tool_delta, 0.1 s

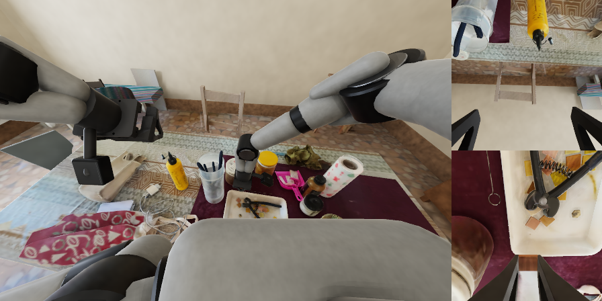R 66 542 304, -1 100 -1, -20 -1 -98, 17. L -194 206 252, 5 84 55, -100 3 6, 89. Base. Camera 649, 0 72 69, 100 0 0

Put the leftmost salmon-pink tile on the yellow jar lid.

R506483476500500516496 L500500500500500500499
